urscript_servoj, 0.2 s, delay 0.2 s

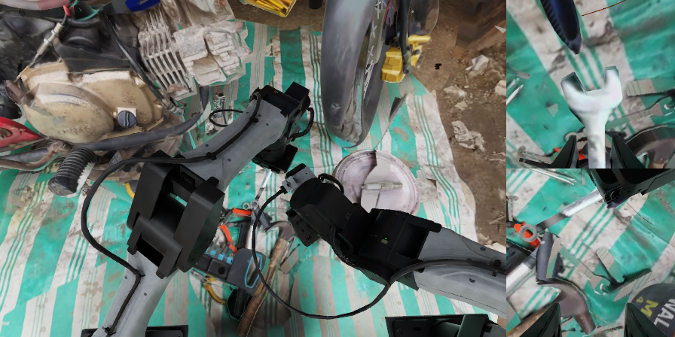R joints 53 93 55 -22 15 14, 265 -35 191, 49 22 -84, 54 -83 10, 42. L joints -36 144 123 -69 3 -7, 388 15 120, -2 -5 -100, -50 -87 5, 23. Camera 133 76 715, 39 -2 -92, -3 -100 1
servoj([0.9197, 1.6223, 0.9556, -0.3870, 0.2572, 0.2410]) # right
rq_move(146) # right
servoj([-0.6328, 2.5153, 2.1555, -1.1962, 0.0476, -0.1154]) # left
rq_move(195) # left

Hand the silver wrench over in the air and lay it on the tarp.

servoj([1.0930, 1.8914, 1.1372, -0.3816, 0.6544, 0.7790]) # right
rq_move(116) # right
servoj([-0.6009, 2.5404, 2.2151, -1.2439, 0.0410, -0.4225]) # left
rq_move(255) # left
